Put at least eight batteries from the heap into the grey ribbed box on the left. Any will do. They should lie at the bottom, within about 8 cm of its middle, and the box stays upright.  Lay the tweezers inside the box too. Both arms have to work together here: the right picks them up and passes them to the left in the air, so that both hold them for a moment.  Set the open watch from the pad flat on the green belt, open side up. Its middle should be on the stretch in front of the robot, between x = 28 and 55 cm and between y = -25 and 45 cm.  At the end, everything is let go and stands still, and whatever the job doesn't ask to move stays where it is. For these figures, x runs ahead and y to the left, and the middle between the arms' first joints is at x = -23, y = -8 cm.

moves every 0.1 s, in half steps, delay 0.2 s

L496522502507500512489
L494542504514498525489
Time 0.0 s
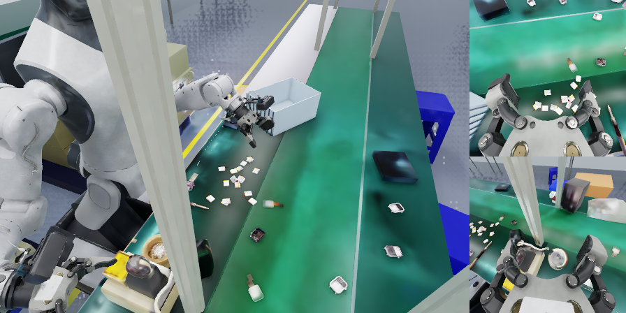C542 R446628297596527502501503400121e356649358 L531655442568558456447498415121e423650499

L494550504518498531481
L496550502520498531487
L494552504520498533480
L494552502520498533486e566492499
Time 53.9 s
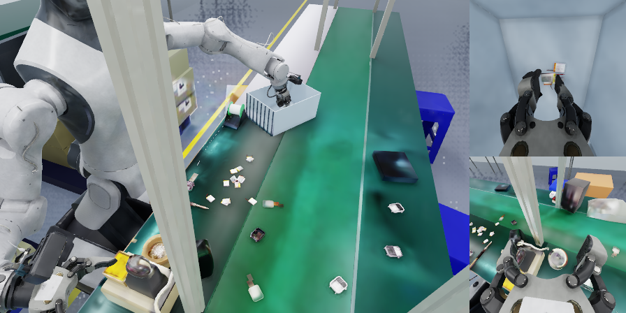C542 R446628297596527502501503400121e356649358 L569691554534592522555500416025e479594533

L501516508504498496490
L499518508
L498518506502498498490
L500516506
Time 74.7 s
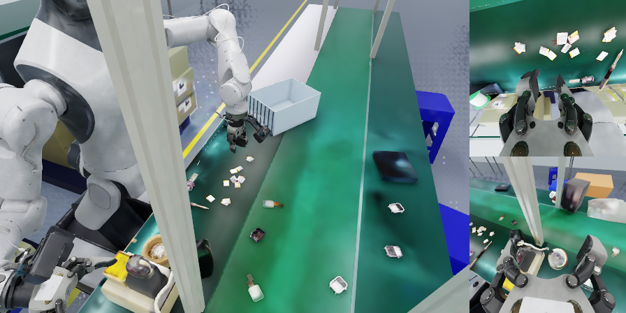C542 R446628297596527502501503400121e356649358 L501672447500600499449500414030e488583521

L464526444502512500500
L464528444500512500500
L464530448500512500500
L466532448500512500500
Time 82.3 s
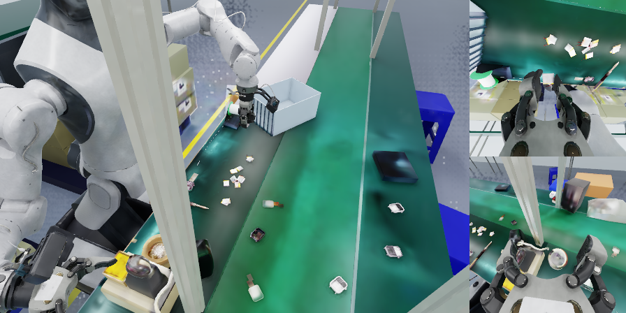C542 R446628297596527502501503400121e356649358 L514657472500600499477499403020e475576539

L539488565502482500490
L539490565502482500490
L539492563500482500490
L539494565500480500490
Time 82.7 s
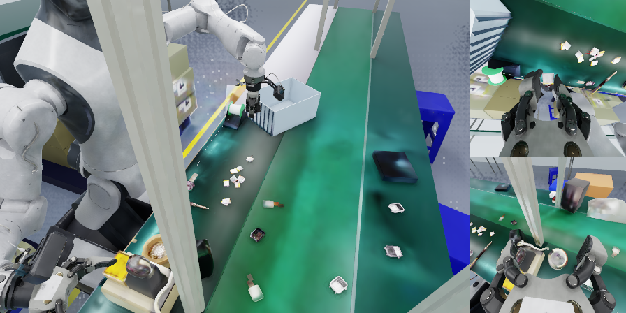C542 R446628297596527502501503400121e356649358 L521654484500600500488500401020e470576544

L537496568500480500490
L537496568502482500490
L537500568502482498490
L537502566500482498490
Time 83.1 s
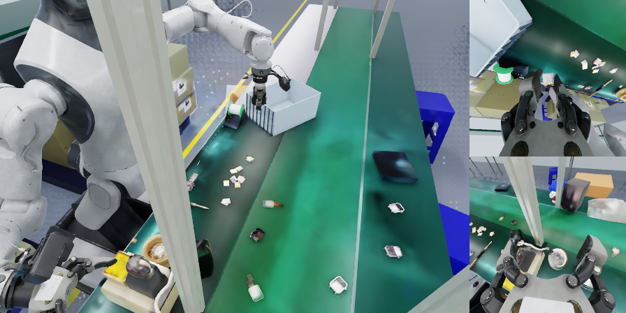C542 R446628297596527502501503400121e356649358 L528652497500600499501499400020e467576546

L537506568500480500490
L537510568502480500490
L535514568502482500490
L533518566502482500490
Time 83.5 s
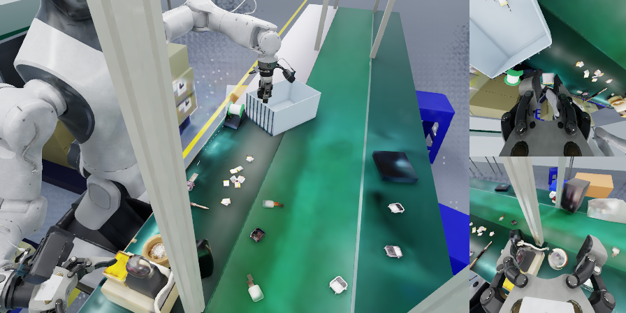C542 R446628297596527502501503400121e356649358 L536652509502600499514499401020e466576547

L533524566502480498490
L533528564502482498490
L530532562504482498490
L530536560504482498490
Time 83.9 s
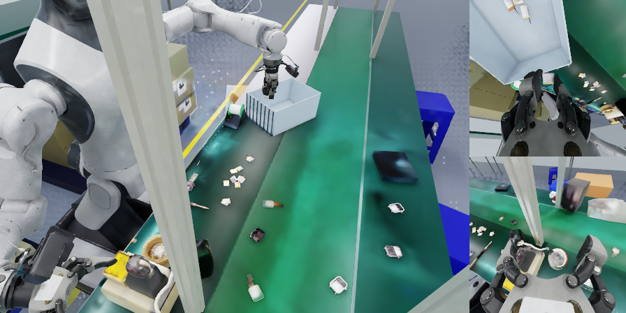C542 R446628297596527502501503400121e356649358 L543656522504600500526499404020e467577546

L526542558504484498490
L526548558504484498490
L522554555504484498490
L522558551504484496490
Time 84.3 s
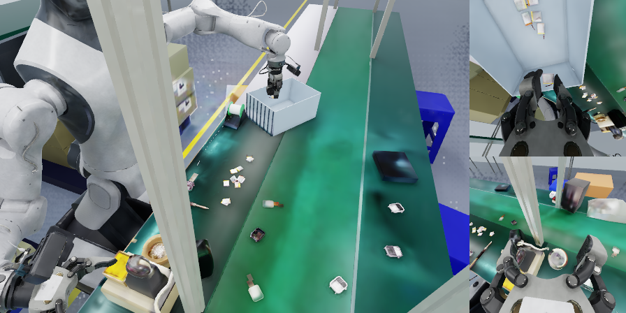C542 R446628297596527502501503400121e356649358 L550662532507600502537499407020e470579544

L517562547506486496490
L515564543506488496490
L512568535506488496490
L510570533506488496490
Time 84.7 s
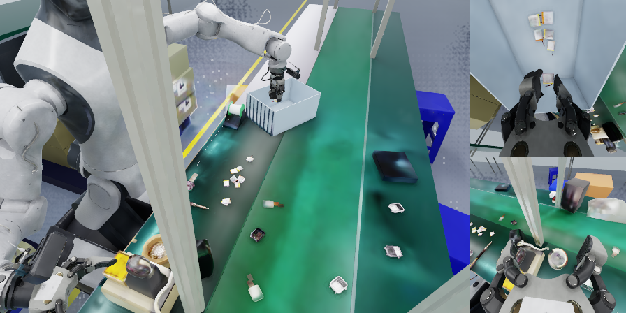C542 R446628297596527502501503400121e356649358 L554673541511599505546499411020e474582541

L503544520504494498490
L501538516504496498490
L507540516502496496490
L503546516504496498490
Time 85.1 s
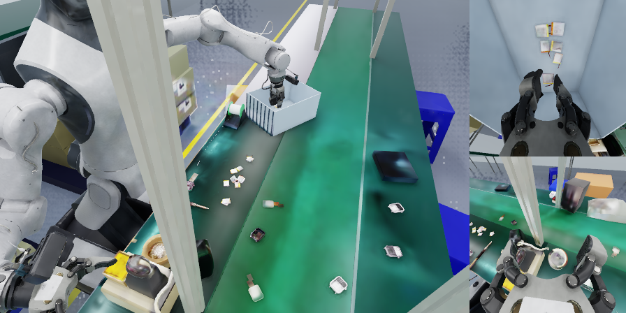C542 R446628297596527502501503400121e356649358 L556682544513599508551500414020e476586538

L501530512
L500524506502498498490
L503524508
L499524508502498498490
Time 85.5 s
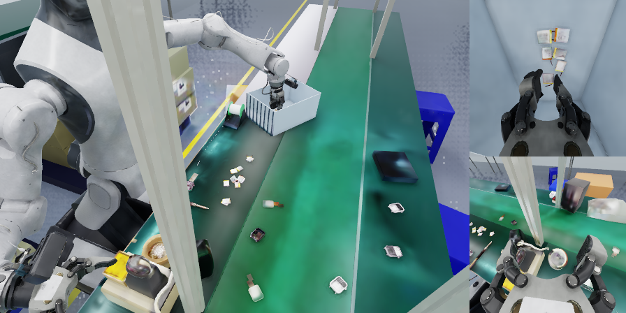C542 R446628297596527502501503400121e356649358 L557689546515598509553500415020e478590535

L499520508
L498518506502498500490
L500518506
L500518504502498498490
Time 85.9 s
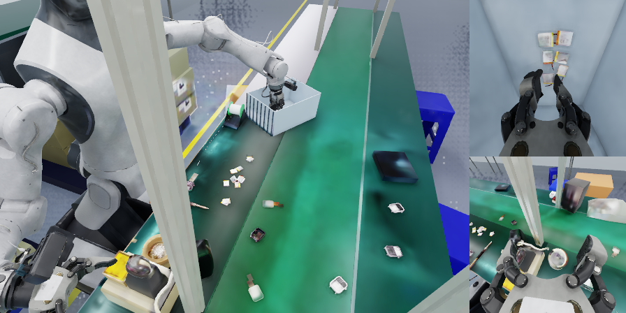C542 R446628297596527502501503400121e356649358 L557693547516598510554499416020e478592534

L500514506
L498510504502498500514
L498504502500500500512
L498502502500500500510
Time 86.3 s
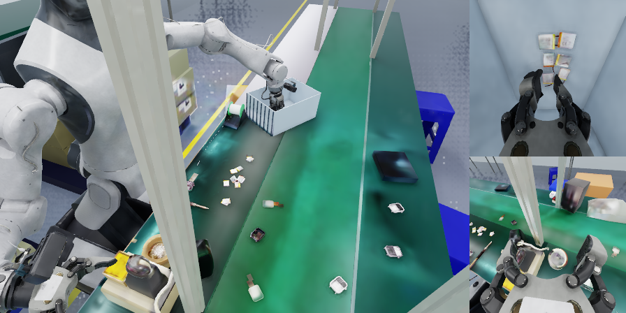C542 R446628297596527502501503400121e356649358 L558695548517598511555499417020e479593533

L498502504
L498504502
hold
hold
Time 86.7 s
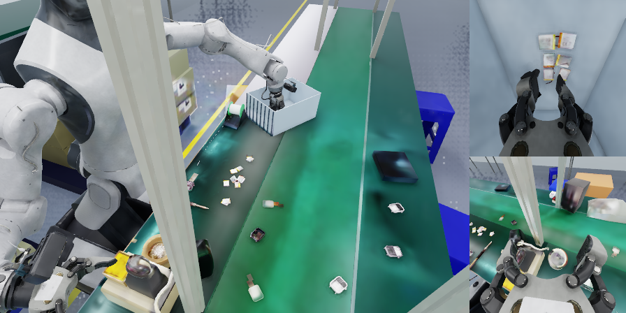C542 R446628297596527502501503400121e356649358 L558696548517598511555499417030e479593534

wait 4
L493460488498508504500
L486420477499516508500
L485392463497524508500
L481388453495528508500
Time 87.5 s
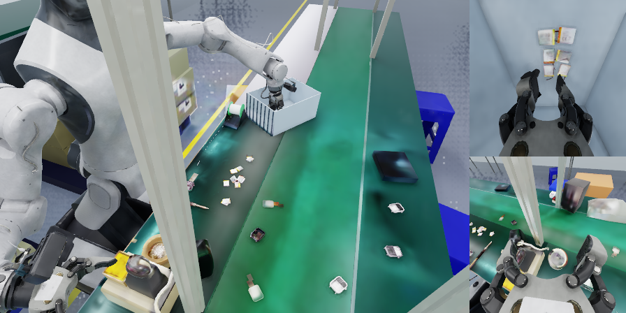C542 R446628297596527502501503400121e356649358 L556689546514598510551501414030e477590536

L476392444495530508500
L472396438497534508500
L469414432496536506500
L469430432496534504500
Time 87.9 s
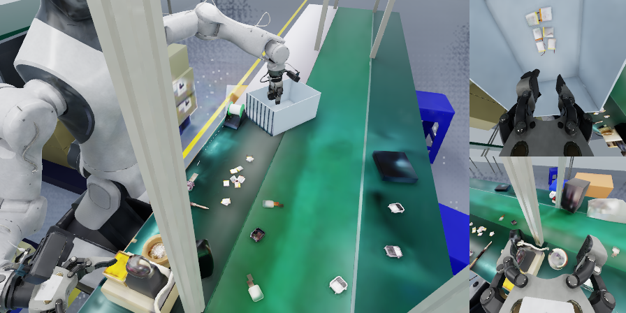C542 R446628297596527502501503400121e356649358 L550668536508600505530502405030e471580543

L467450436498532504500
L472458438498530504500
L470470438498530504500
L470474438498530504500
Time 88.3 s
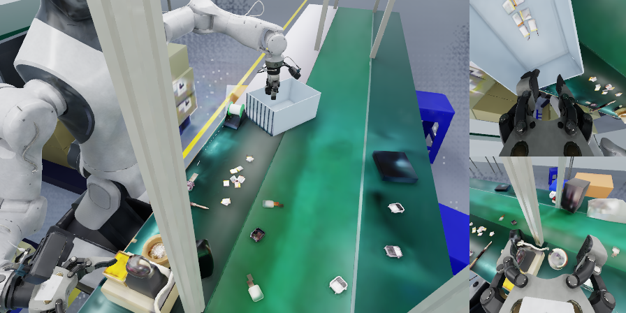C542 R446628297596527502501503400121e356649358 L544658524505600502510501401030e468577546

L465484436498530504500
L467488436498530502500
L463496436500532502500
L465500436500532500500
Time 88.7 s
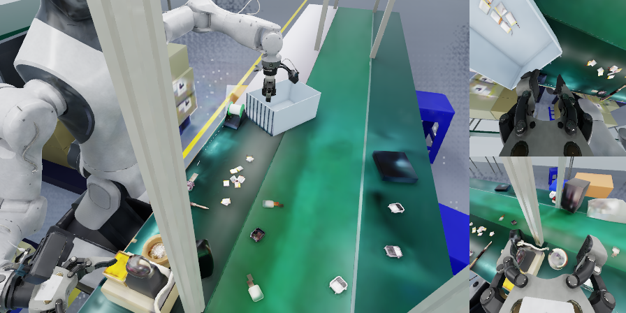C542 R446628297596527502501503400121e356649358 L537654510502600500487500401030e467576546

L465506434500532502500
L465510434500530502500
L463516436500530502500
L462522441502530502500
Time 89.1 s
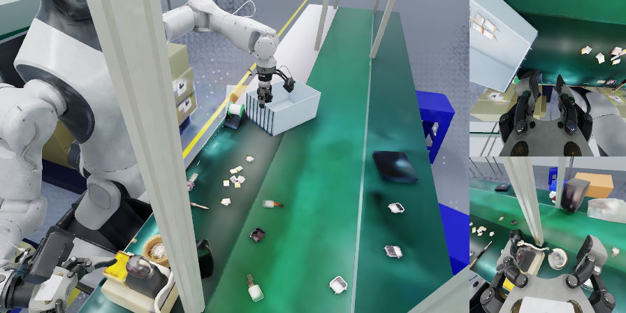C542 R446628297596527502501503400121e356649358 L531655497501600499466500406030e469576545

L462524443502528500500
L464526442500528500500e517512487
L462528443500528502500
L464528440500528502500
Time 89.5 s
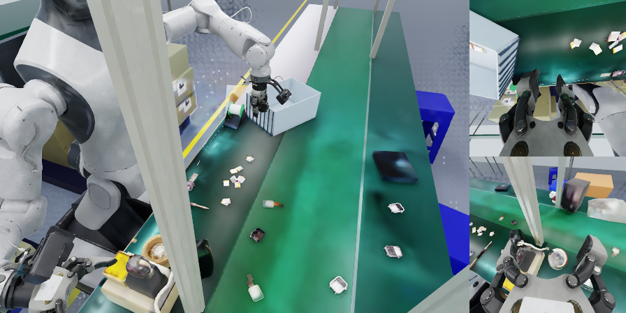C542 R446628297596527502501503400121e356649358 L524659486501600499448500415030e472577542

L464528438500530500500
L464530440502530500500
L462532443502528502500
L462532443502528502500
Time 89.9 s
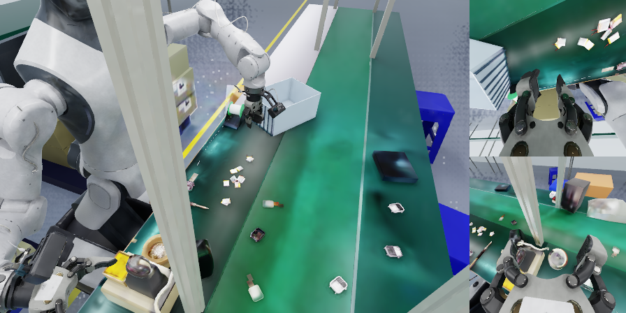C542 R446628297596527502501503400121e356649358 L518663475501600499434500425030e476578538

L462532445502528502500
L462532443500528502500
L464534444500528502500
L464536444502528502500
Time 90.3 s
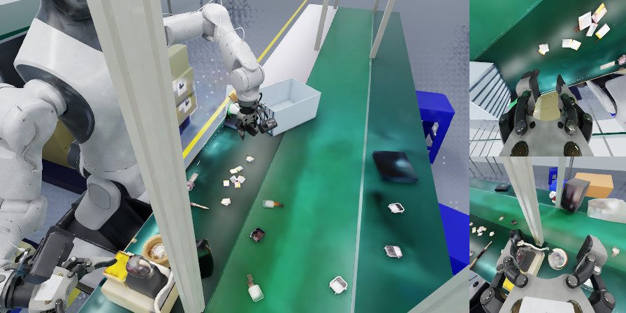C542 R446628297596527502501503400121e356649358 L511670461500600499419500441030e483581530

L464536446502526500500
L466536446500526500500
L466540448500526502500
L466542448502526502500
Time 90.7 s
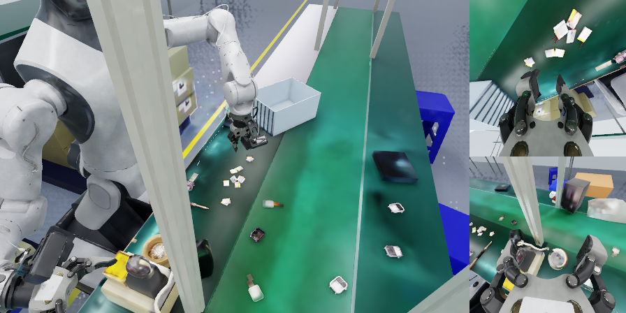C542 R446628297596527502501503400121e356649358 L505676450500600499409500457030e488584521

L468544450502524500500
L469542452502524500500
L480528473502516500500
L484526477502512500500
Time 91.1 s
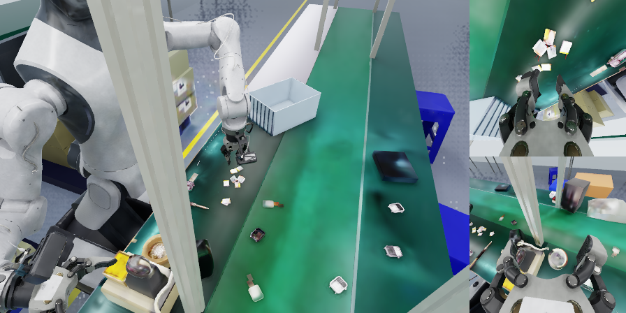C542 R446628297596527502501503400121e356649358 L499684439500600500403500474030e492587511

L486530477500514500500
L480532475500514502500
L489520489502508500500
L493518490502508500500
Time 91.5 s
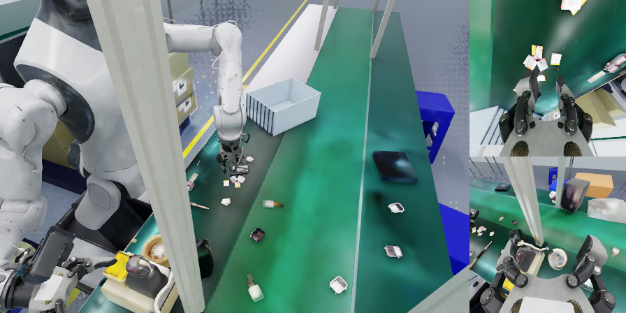C542 R446628297596527502501503400121e356649358 L495689434499600500401499483030e493590505

L493518490502508500500
L491518491502506500500
L493516492500506500500
L496514494
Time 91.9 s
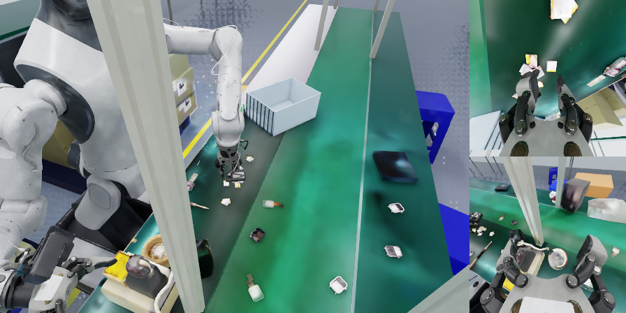C542 R446628297596527502501503400121e356649358 L494692431499600500401499487030e494592501

L496514496502504500500
L496514494502506500500
L496512496
L498508500
